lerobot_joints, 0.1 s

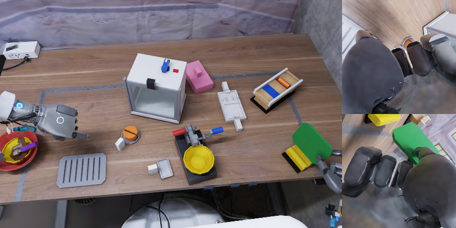R joints -118 -32 17 -104 12 30 -35, 322 -475 123, 89 38 -26, -39 92 2, 4, tips -27 -150 243, -26 -162 244, -8 -135 152, 11 -139 143, 32 -146 135. L joints 7 73 51 -93 115 -67 56, 461 313 126, 25 3 -97, 1 -100 -3, 57, tips -26 133 243, -25 201 243, 0 141 147, 18 145 139, 35 150 128. Camera 36 32 885, 53 -5 -84, -10 -100 0
{"right_j1.pos": -118.0, "right_j2.pos": -32.3, "right_j3.pos": 17.0, "right_j4.pos": -103.8, "right_j5.pos": 11.6, "right_j6.pos": 30.1, "right_j7.pos": -35.2, "right_grip.pos": 4, "right_thumb_x.pos": -26.7, "right_thumb_y.pos": -150.1, "right_thumb_z.pos": 242.9, "right_index_x.pos": -26.0, "right_index_y.pos": -161.8, "right_index_z.pos": 243.9, "right_middle_x.pos": -8.5, "right_middle_y.pos": -135.2, "right_middle_z.pos": 151.7, "right_ring_x.pos": 11.0, "right_ring_y.pos": -138.6, "right_ring_z.pos": 142.8, "right_little_x.pos": 32.4, "right_little_y.pos": -145.6, "right_little_z.pos": 135.1, "left_j1.pos": 6.9, "left_j2.pos": 73.3, "left_j3.pos": 51.3, "left_j4.pos": -92.6, "left_j5.pos": 115.1, "left_j6.pos": -66.7, "left_j7.pos": 56.1, "left_grip.pos": 60, "left_thumb_x.pos": -26.2, "left_thumb_y.pos": 133.4, "left_thumb_z.pos": 243.5, "left_index_x.pos": -25.3, "left_index_y.pos": 200.8, "left_index_z.pos": 242.6, "left_middle_x.pos": 0.2, "left_middle_y.pos": 141.4, "left_middle_z.pos": 146.7, "left_ring_x.pos": 17.7, "left_ring_y.pos": 144.8, "left_ring_z.pos": 139.0, "left_little_x.pos": 35.5, "left_little_y.pos": 150.3, "left_little_z.pos": 128.5}

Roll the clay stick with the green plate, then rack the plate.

{"right_j1.pos": -115.2, "right_j2.pos": -31.1, "right_j3.pos": 15.2, "right_j4.pos": -98.7, "right_j5.pos": 8.2, "right_j6.pos": 33.6, "right_j7.pos": -36.3, "right_grip.pos": 0, "right_thumb_x.pos": -26.6, "right_thumb_y.pos": -150.1, "right_thumb_z.pos": 242.9, "right_index_x.pos": -26.0, "right_index_y.pos": -161.7, "right_index_z.pos": 243.8, "right_middle_x.pos": -8.5, "right_middle_y.pos": -135.3, "right_middle_z.pos": 151.6, "right_ring_x.pos": 11.0, "right_ring_y.pos": -138.6, "right_ring_z.pos": 142.8, "right_little_x.pos": 32.3, "right_little_y.pos": -145.7, "right_little_z.pos": 135.0, "left_j1.pos": 6.9, "left_j2.pos": 73.3, "left_j3.pos": 51.3, "left_j4.pos": -92.6, "left_j5.pos": 115.1, "left_j6.pos": -66.7, "left_j7.pos": 56.1, "left_grip.pos": 63, "left_thumb_x.pos": -26.2, "left_thumb_y.pos": 133.9, "left_thumb_z.pos": 243.5, "left_index_x.pos": -25.1, "left_index_y.pos": 200.0, "left_index_z.pos": 242.6, "left_middle_x.pos": 0.2, "left_middle_y.pos": 141.4, "left_middle_z.pos": 146.7, "left_ring_x.pos": 17.7, "left_ring_y.pos": 144.9, "left_ring_z.pos": 138.9, "left_little_x.pos": 35.5, "left_little_y.pos": 150.3, "left_little_z.pos": 128.5}
